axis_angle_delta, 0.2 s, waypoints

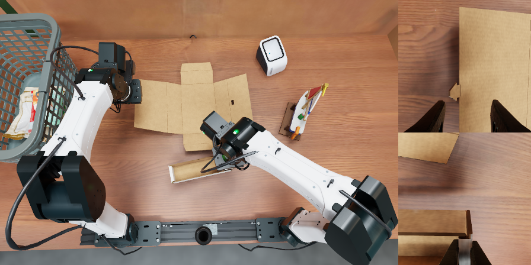R 204 -68 93, 1 -3 -100, 18 -98 3, 9. L 419 236 133, 36 0 -93, 4 -100 1, 35. Camera 60 30 793, 33 -1 -95, -3 -100 0

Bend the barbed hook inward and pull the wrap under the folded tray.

right position: 8.0 1.1 1.5; rotation: 0.04 0.01 1.00 36.8; gripper: 0.5
left position: 0.3 0.4 -1.1; rotation: 0.53 0.70 -0.49 0.9; gripper: 3.6
